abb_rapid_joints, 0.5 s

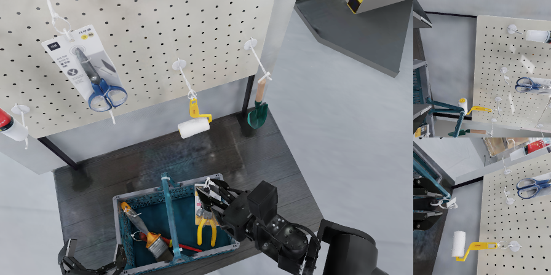R joints 12 -38 15 -135 -49 33 -17, 435 -111 317, 82 46 -34, 42 -89 -18, 23. L joints 18 7 -4 -92 12 -18 -24, 450 153 222, 89 -44 4, -45 -89 10, 107. Camera 278 -50 959, 39 -15 -91, -36 -93 0
T_ROB_R: MoveAbsJ [12.0,-38.3,14.9,-134.9,-49.1,33.1,-17.2], vmax, fine, tool0;
T_ROB_R: g_MoveTo 22.8;
T_ROB_L: MoveAbsJ [17.7,7.3,-4.5,-92.4,12.3,-17.8,-23.9], vmax, fine, tool0;
T_ROB_L: g_MoveTo 106.6;

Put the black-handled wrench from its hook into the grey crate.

T_ROB_R: MoveAbsJ [13.2,-38.6,15.6,-133.4,-48.1,31.0,-14.8], vmax, fine, tool0;
T_ROB_R: g_MoveTo 0.0;
